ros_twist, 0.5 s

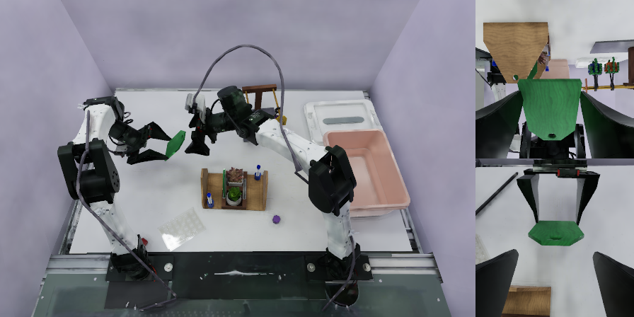R 346 151 219, 3 94 -34, 100 -3 1, 91. L 350 245 146, -2 -60 -80, 100 -3 0, 72. Camera -174 6 948, 52 0 -86, 0 -100 0

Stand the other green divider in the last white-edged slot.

right_twist: {linear: {x: -0.002, y: 0.013, z: -0.006}, angular: {x: 0.00, y: 0.00, z: 0.00}}
right_gripper: {position: 0.092}
left_twist: {linear: {x: -0.002, y: -0.001, z: 0.000}, angular: {x: -0.01, y: 0.01, z: 0.01}}
left_gripper: {position: 0.031}
